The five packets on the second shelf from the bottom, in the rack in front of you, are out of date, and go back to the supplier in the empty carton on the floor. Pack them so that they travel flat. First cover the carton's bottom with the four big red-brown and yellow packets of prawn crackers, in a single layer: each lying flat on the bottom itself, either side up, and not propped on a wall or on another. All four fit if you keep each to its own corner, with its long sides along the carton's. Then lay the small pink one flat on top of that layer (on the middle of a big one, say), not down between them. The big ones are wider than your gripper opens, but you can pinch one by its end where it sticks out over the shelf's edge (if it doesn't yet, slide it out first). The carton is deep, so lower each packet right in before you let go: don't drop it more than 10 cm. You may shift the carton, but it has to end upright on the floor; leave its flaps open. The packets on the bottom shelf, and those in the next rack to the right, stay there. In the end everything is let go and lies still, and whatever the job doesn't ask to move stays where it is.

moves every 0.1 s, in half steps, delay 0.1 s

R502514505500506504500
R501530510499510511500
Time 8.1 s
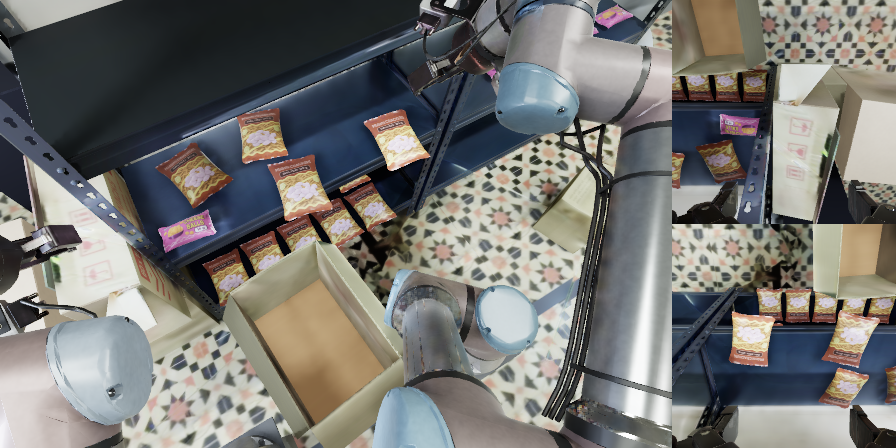C564 R541621379475587542414500449087 L398624296475588540415499448087

R505558521498520520500
R507584529496528528500
R509614539495536538500
R512636545494542545500
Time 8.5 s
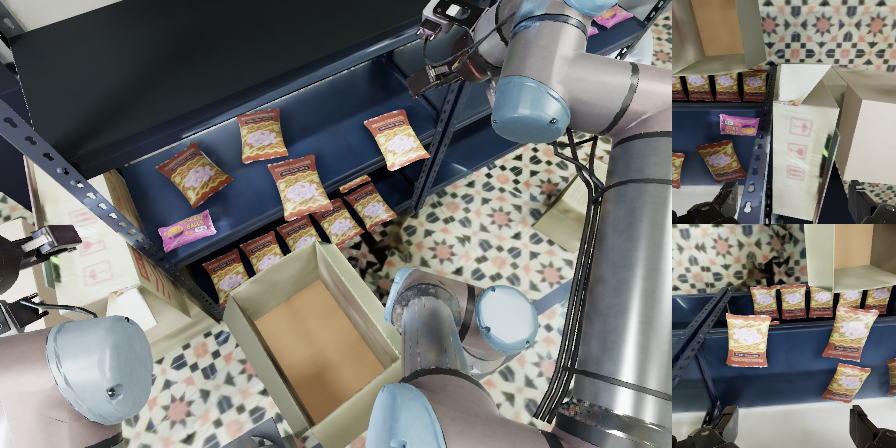C564 R542627381472586543411493455087 L398624296475588540415499448087

R514660553494548554500
R516676559493552560500
R519690562490556565500
R520700563490556569500
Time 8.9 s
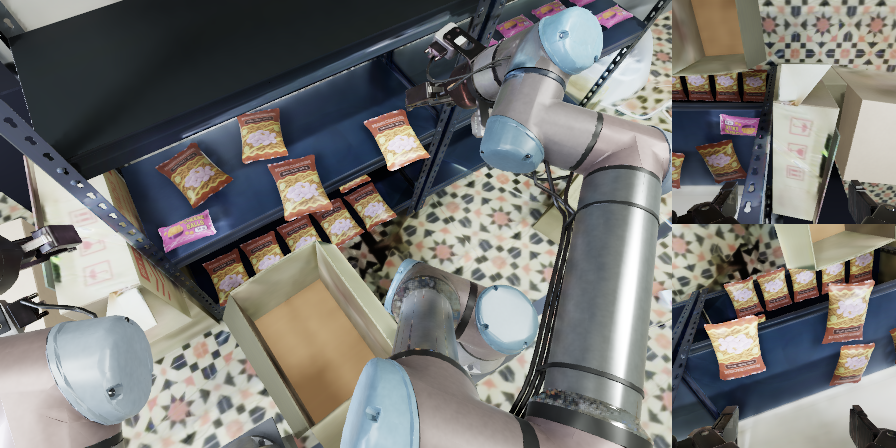C564 R543645388463580547408473473087 L398624296475588540415499448087

R521706562487556575492
R522710560486554577492
R522708555485554578486
R523706551484552580486
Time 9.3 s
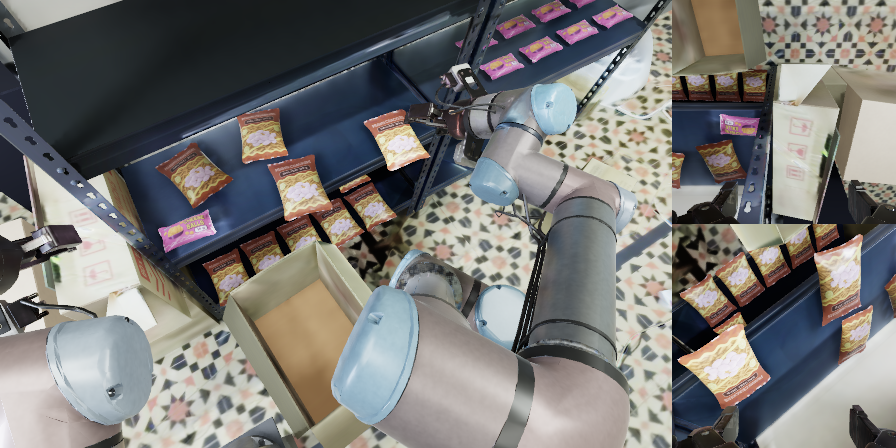C564 R546670396452570553416446496085 L398624296475588540415499448087

R523696542483550582487
R521688536483546582489
R522672528484544580488
R519660524484542576490
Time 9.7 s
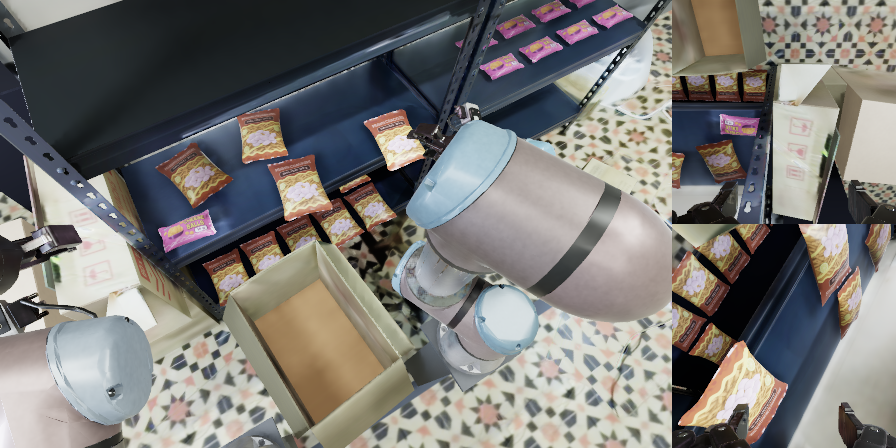C564 R550694403443556560440422516072 L398624296475588540415499448087

R515642519487538570491
R511628517490536565493
R503606524493530555500
R495590531494524545500
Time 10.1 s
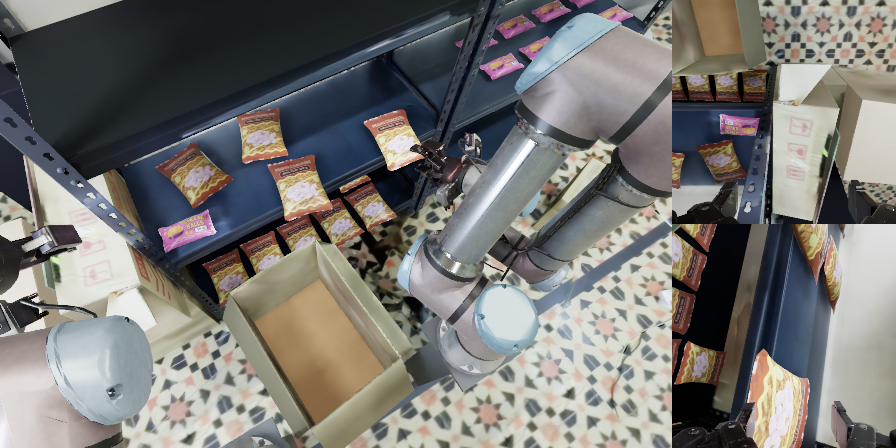C564 R552712406439542567469409528063 L398624296475588540415499448087

R485568549496516532500
R475552564498510520500
R470536564499504511500
R471522562
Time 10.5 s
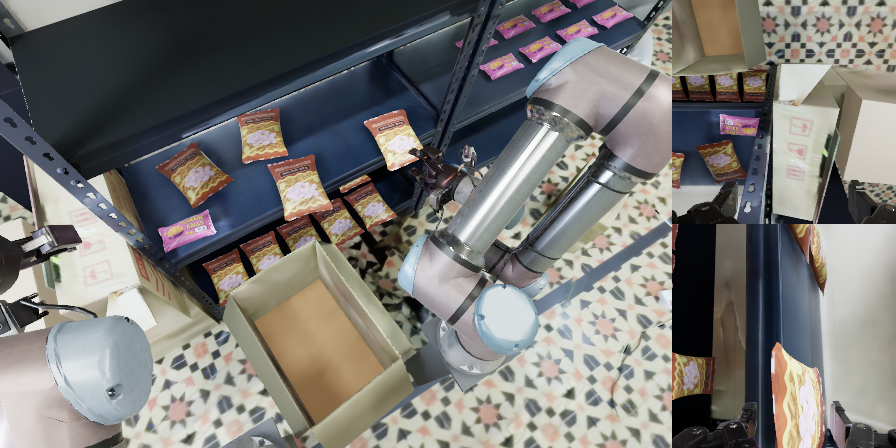C564 R551721412439534572486406532062 L398624296475588540415499448087

R478514545
R487506529
R491504516
R496502507
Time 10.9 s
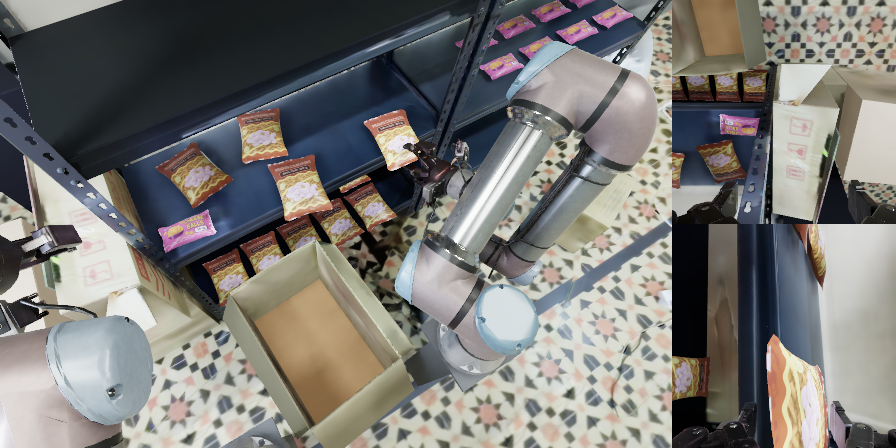C564 R548723417439533572487406532062 L398624296475588540415499448087

R498502504
hold
hold
hold
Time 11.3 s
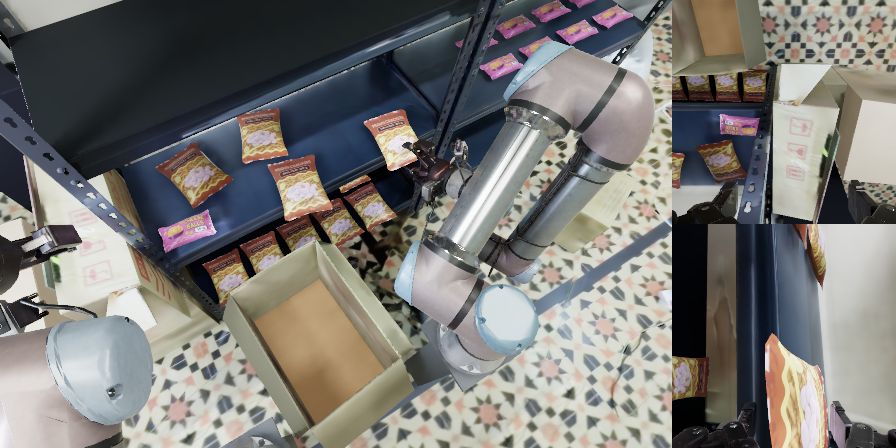C564 R548723418439533572487406532062 L398624296475588540415499448087

hold
hold
R501506503500500500486
R502512505500500500486
R502512505500500500460
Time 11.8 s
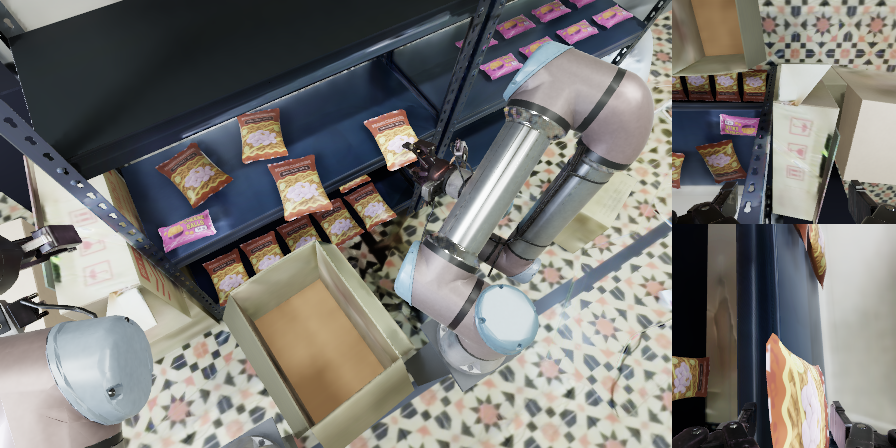C564 R548724418439533572487406532062 L398624296475588540415499448087

R503510504500500500460
R501506503500500500460
R502504501500500500460
R500502500500500500463
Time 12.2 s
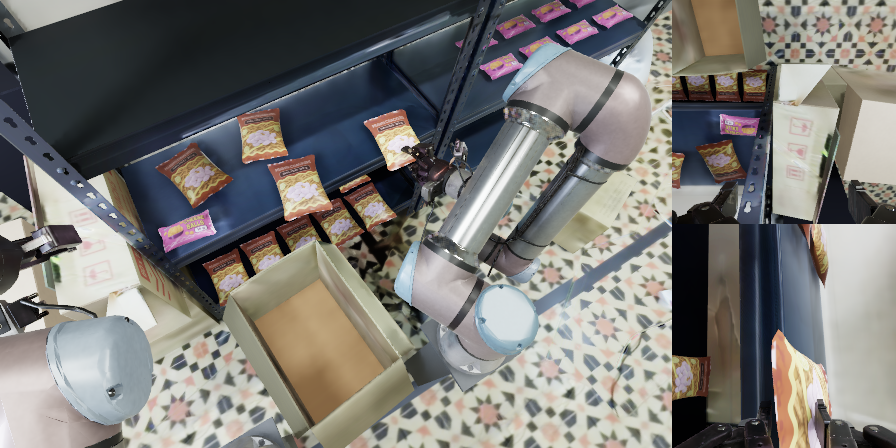C564 R548725419439533572487406532030 L398624296475588540415499448087

R500500500500500500477
R500500500500500500479
R500500500500500500479
R500500500500500500479
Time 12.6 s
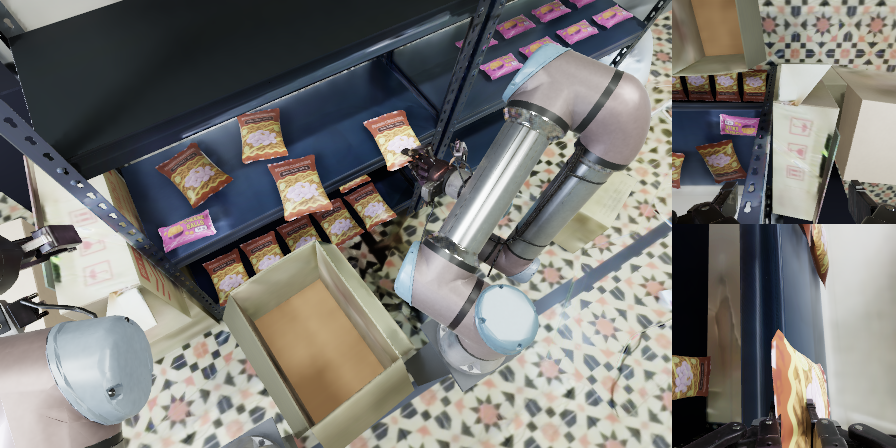C564 R548725419439533572487406532021 L398624296475588540415499448087

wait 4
R503482495
R505466487
R508448481
R511436476
R508448481
R506462485500500500481
